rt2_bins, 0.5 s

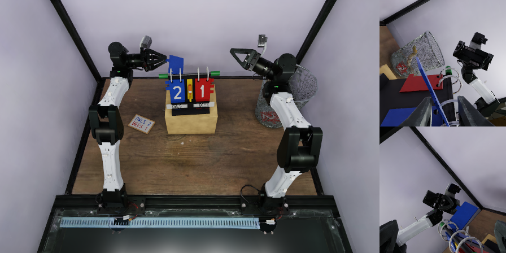R 466 -155 436, 46 87 18, 71 -23 -67, 93. L 531 120 350, 6 -100 1, -41 -2 91, 23. Camera -172 3 959, 52 1 -86, 0 -100 -1

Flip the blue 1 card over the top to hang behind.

0 128 128 128 128 128 128 0 128 128 127 128 128 128 190
